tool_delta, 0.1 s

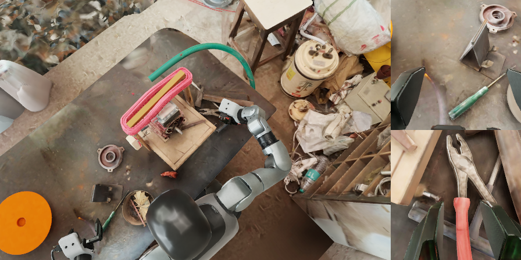R 104 962 307, -57 79 23, 39 1 92, 34. L -366 867 -101, -27 59 76, 93 -3 36, 82. Camera 1008, -1 97 25, 100 1 0

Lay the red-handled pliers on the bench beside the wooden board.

R499500504500500500501 L500500500500500500500
